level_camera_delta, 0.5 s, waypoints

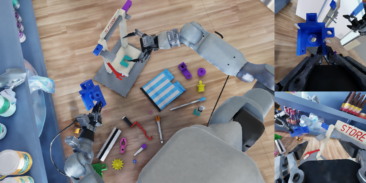R -56 1077 498, -94 32 -9, -19 -30 93, 101. L -174 1186 284, 22 29 93, 82 -56 -2, 10. Camera 1433, 0 96 27, 100 0 0

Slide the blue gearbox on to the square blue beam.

R500500500 L523382564520474442490
